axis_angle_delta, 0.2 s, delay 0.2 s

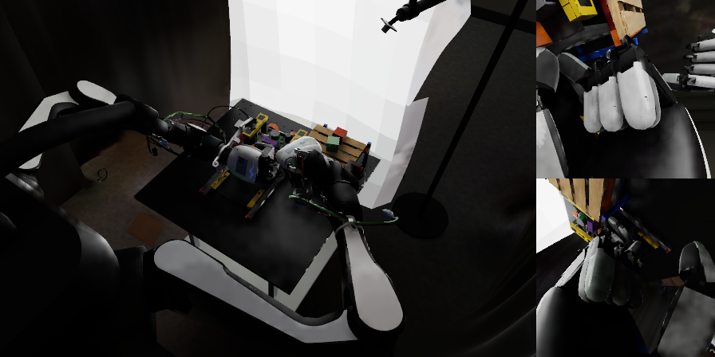R 387 -170 133, -25 23 -94, -67 -74 0, 50, tips 35 108 72, 37 34 78, 23 74 6, 39 72 -7, 54 70 -19. L 503 -37 33, 43 -35 -83, -32 -92 23, 0, tips 36 -86 69, 35 -60 71, 19 -74 13, 34 -73 -1, 49 -73 -14. Camera -164 -429 899, 55 34 -77, 53 -85 0

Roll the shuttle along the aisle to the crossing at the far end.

right position: 0.0 0.0 0.0; gripper: 5.6; thumb: 0.0 -0.1 0.0
left position: 0.9 0.7 -0.3; rotation: 0.40 0.07 0.91 0.7; thumb: 0.0 0.0 0.0; little: 0.0 0.0 0.0
